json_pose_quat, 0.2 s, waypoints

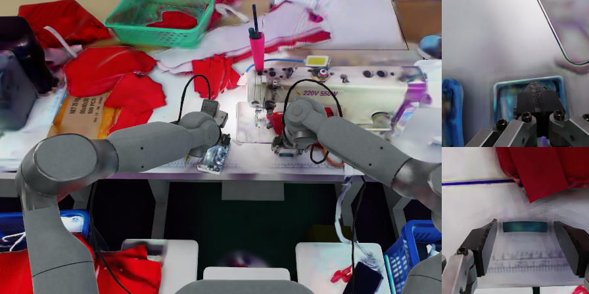R 653 -157 12, 26 -1 -97, -5 -100 0, 58. L 691 47 19, 48 -15 -87, -30 -96 0, 0. Camera 14 12 990, 56 3 -83, 2 -100 -2
{"right": {"position": [0.653, -0.157, 0.012], "rotation": [0.003, 0.991, -0.027, 0.132], "gripper": 0.058}, "left": {"position": [0.691, 0.047, 0.019], "rotation": [0.037, 0.955, -0.145, 0.256], "gripper": 0.000}}

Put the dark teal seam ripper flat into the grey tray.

{"left": {"position": [0.686, 0.056, 0.031], "rotation": [0.036, 0.956, -0.143, 0.255]}}
